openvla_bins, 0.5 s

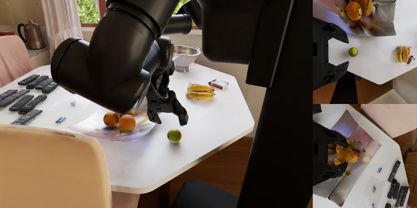R -149 6 915, -39 86 34, -28 -46 85, 62. L 53 80 818, 25 63 73, 93 5 -36, 75. Camera 547, 0 -88 -48

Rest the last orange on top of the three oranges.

128 141 138 128 128 128 55 128 128 128 128 128 128 199
